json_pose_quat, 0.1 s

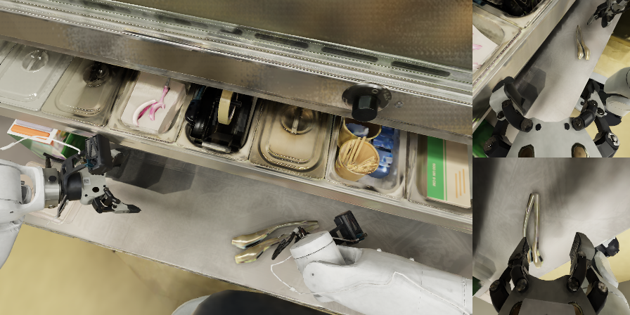R 339 -118 70, 29 -7 -95, -73 -66 -17, 83. L 351 304 227, 47 -71 -53, -83 -55 -1, 120. Camera 182 27 864, 41 11 -91, 26 -97 0
{"right": {"position": [0.339, -0.118, 0.070], "rotation": [0.028, -0.899, 0.410, -0.149], "gripper": 0.083}, "left": {"position": [0.351, 0.304, 0.227], "rotation": [0.227, 0.769, -0.415, 0.431], "gripper": 0.120}}

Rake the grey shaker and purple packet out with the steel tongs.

{"right": {"position": [0.340, -0.126, 0.071], "rotation": [0.029, -0.901, 0.406, -0.149], "gripper": 0.084}, "left": {"position": [0.351, 0.291, 0.220], "rotation": [0.231, 0.767, -0.430, 0.416]}}
